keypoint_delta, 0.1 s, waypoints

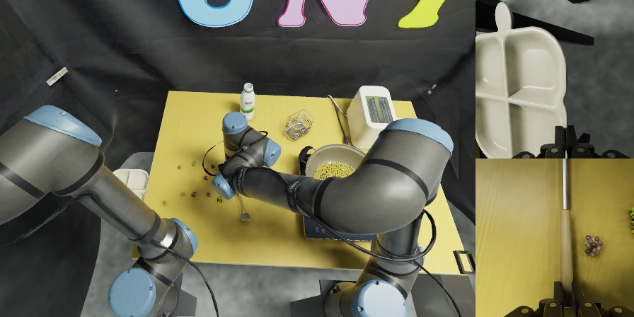R 9 956 469, 2 99 -11, -98 0 -20, 12. L -500 993 457, 50 86 -1, -86 50 1, 5. Camera 986, 1 87 50, 100 -2 0

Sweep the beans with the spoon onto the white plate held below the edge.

R500504500489500498511500502 L500500499504497501495503501
